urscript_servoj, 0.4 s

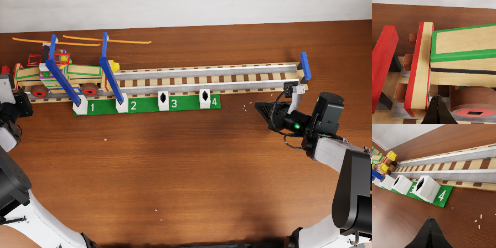R joints -14 101 40 22 -58 6, 395 -198 106, 61 73 -32, 44 -65 -62, 0. L joints 36 125 71 21 28 16, 490 510 64, 87 5 -49, 8 -100 3, 0. Camera 29 22 899, 37 -1 -93, -4 -100 0
servoj([-0.2425, 1.7571, 0.6960, 0.3858, -1.0165, 0.1102]) # right
rq_move(255) # right
servoj([0.6314, 2.1823, 1.2332, 0.3606, 0.4836, 0.2761]) # left
rq_move(255) # left

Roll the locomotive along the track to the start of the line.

servoj([-0.2472, 1.7586, 0.7002, 0.3672, -1.0199, 0.0950]) # right
servoj([0.6494, 2.2017, 1.2905, 0.3370, 0.5006, 0.3021]) # left
